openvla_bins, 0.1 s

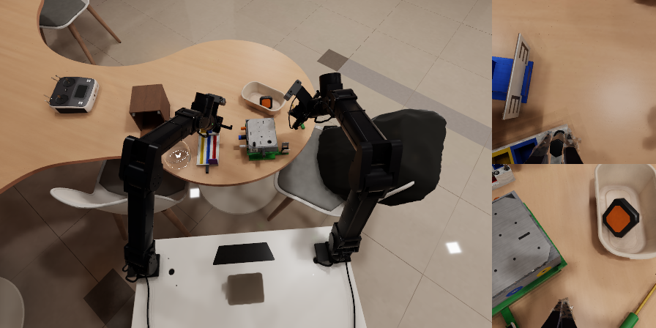R 159 -181 964, -58 -2 82, 56 -73 38, 0. L -118 -159 1069, 21 -10 97, 94 30 -17, 9. Camera 927, -1 -47 -88

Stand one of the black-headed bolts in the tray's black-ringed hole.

128 128 128 128 128 128 0 128 129 130 128 128 128 0
